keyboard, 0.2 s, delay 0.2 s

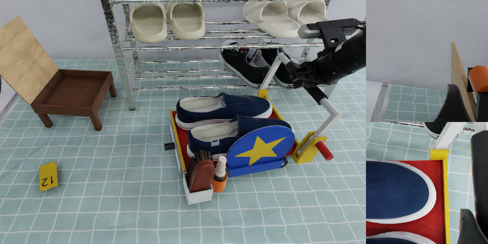R 282 333 448, -11 82 56, 98 -1 20, 26. L -481 247 492, 10 8 99, 98 -15 -9, 51. Camera 538, -1 72 69, 100 1 0

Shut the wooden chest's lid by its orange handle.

L> w2 x15
